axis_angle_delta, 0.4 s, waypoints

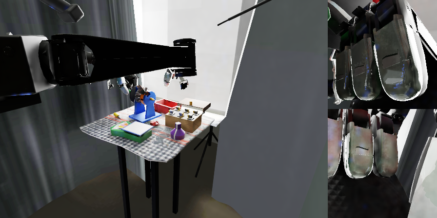R 614 8 179, -19 85 -50, -90 -36 -27, 25, tips 52 98 65, 58 51 72, 21 78 1, 33 77 -15, 45 76 -30. L 479 153 130, -27 -79 -55, 96 -17 -21, 15, tips 30 -100 66, 31 -62 74, 12 -85 1, 27 -83 -11, 43 -81 -24. Camera -200 -564 416, 75 55 -37, 59 -81 0

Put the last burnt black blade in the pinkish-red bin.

right position: -7.8 0.5 4.0; rotation: 0.90 -0.39 0.19 27.4; gripper: 3.0; thumb: 0.0 -0.1 0.0; index: 0.0 0.1 0.0
left position: 0.0 0.0 0.1; rotation: 0.66 -0.36 0.66 0.4; gripper: 0.0; thumb: 0.0 0.0 0.0
